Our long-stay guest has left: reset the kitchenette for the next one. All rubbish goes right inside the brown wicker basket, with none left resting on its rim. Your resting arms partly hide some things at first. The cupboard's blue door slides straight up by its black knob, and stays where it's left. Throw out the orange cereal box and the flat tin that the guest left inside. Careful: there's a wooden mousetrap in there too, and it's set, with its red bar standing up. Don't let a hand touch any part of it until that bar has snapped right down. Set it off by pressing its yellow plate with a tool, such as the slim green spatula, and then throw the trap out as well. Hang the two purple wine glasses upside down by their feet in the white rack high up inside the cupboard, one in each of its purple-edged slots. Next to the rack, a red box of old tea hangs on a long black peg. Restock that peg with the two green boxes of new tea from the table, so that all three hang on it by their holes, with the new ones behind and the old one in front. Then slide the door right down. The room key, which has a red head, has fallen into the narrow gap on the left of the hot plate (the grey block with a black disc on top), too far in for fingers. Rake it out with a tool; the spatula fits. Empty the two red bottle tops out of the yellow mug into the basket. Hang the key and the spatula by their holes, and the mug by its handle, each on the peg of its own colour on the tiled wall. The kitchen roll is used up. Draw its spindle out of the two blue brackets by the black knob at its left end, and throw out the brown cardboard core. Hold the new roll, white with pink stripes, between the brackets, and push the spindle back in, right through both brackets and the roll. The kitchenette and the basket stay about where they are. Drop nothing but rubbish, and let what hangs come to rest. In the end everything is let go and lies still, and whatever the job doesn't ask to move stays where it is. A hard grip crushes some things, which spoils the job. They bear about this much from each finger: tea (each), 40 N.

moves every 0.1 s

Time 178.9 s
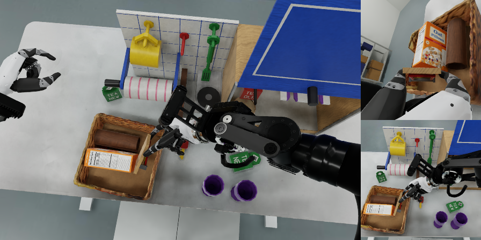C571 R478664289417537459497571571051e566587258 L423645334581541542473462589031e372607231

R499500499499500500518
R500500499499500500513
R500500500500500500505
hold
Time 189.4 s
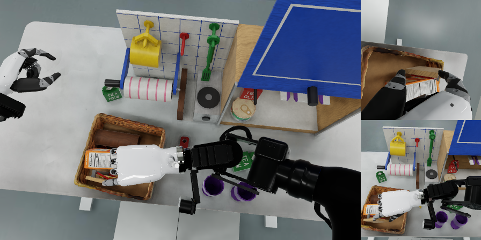C571 R462660267442579479421439493051e569615255 L423645334581541542473462589031e372607231

R501510499e502514495
R501510499e502515494
R501507498
R500504499
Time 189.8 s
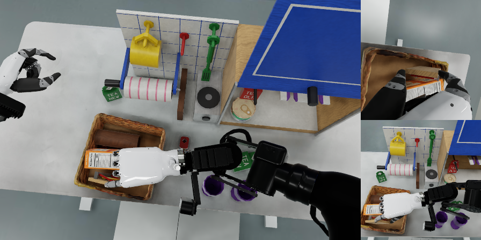C571 R463663266442579479421439494051e570619254 L423645334581541542473462589031e372607231

R500504501
R500505500
R500506499
R500506499e500510496
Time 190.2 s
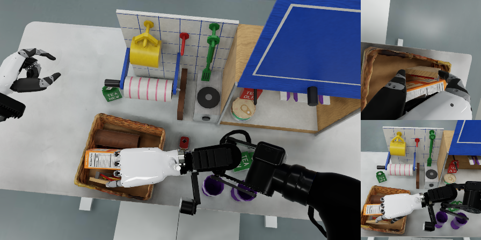C571 R463665267442579480421439493051e569620253 L423645334581541542473462589031e372607231

R500504500e501509496
R500503499500500500516
R500501499500500500516
R499499500500500501513
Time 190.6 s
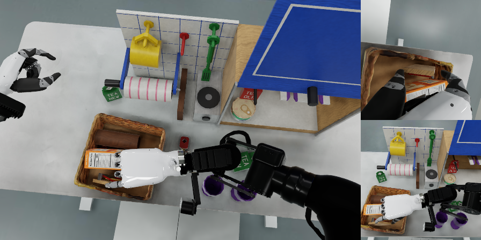C571 R463666266442579480421440493057e569622252 L423645334581541542473462589031e372607231

hold
hold
hold
hold
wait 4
